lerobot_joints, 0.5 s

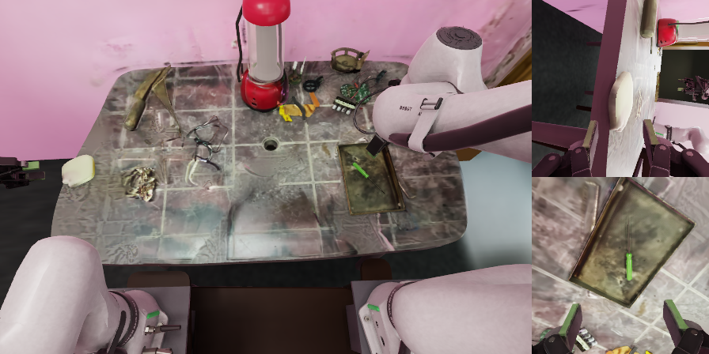R joints 8 -15 -7 -156 -3 141 148, 395 -322 152, 0 0 -100, -60 80 0, 91. L joints 83 60 -29 -88 -22 91 53, 407 650 37, 25 -91 -34, 9 -33 94, 54. Camera -4 -10 849, 42 -1 -91, -3 -100 -1
{"right_j1.pos": 7.6, "right_j2.pos": -14.7, "right_j3.pos": -7.3, "right_j4.pos": -155.5, "right_j5.pos": -2.9, "right_j6.pos": 140.9, "right_j7.pos": 147.9, "right_grip.pos": 100, "left_j1.pos": 82.6, "left_j2.pos": 60.2, "left_j3.pos": -28.9, "left_j4.pos": -87.9, "left_j5.pos": -22.4, "left_j6.pos": 91.5, "left_j7.pos": 53.2, "left_grip.pos": 60}

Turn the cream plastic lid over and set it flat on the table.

{"right_j1.pos": 7.6, "right_j2.pos": -14.7, "right_j3.pos": -7.3, "right_j4.pos": -155.5, "right_j5.pos": -2.9, "right_j6.pos": 140.9, "right_j7.pos": 147.9, "right_grip.pos": 100, "left_j1.pos": 80.4, "left_j2.pos": 73.1, "left_j3.pos": -29.2, "left_j4.pos": -74.7, "left_j5.pos": -23.8, "left_j6.pos": 79.9, "left_j7.pos": 52.2, "left_grip.pos": 60}
